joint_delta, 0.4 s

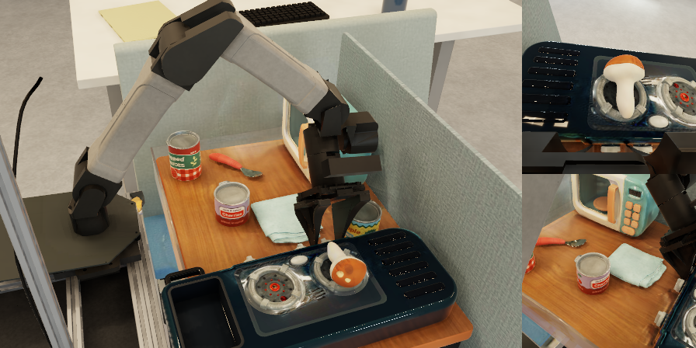R joints -6 127 87 -51 48 80, 379 -139 33, -10 -73 -67, -99 0 14, 45. Camera 52 -715 692, 26 74 -62, 95 -33 1

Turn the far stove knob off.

R520500504469477534499
